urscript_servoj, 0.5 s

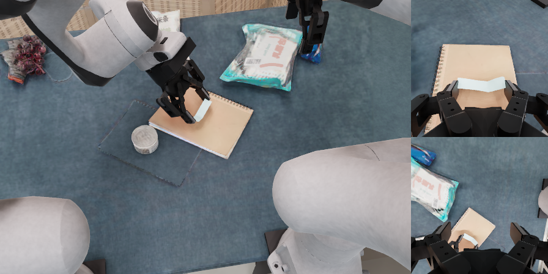R joints 0 -41 -1 -154 -1 112 45, 326 -256 303, -1 0 -100, -100 0 1, 85. L joints -3 25 -25 -131 -44 136 92, 368 -72 51, -40 -50 -76, -80 60 3, 65. Camera -200 5 852, 52 -9 -85, -17 -99 0
servoj([0.0030, -0.7176, -0.0122, -2.6842, -0.0150, 1.9553, 0.7865]) # right
rq_move(0) # right
servoj([-0.0478, 0.4426, -0.4299, -2.2881, -0.7624, 2.3661, 1.5978]) # left
rq_move(59) # left

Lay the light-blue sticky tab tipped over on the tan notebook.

servoj([-0.0525, 0.5045, -0.4296, -2.2573, -0.7639, 2.4130, 1.6376]) # left
rq_move(178) # left
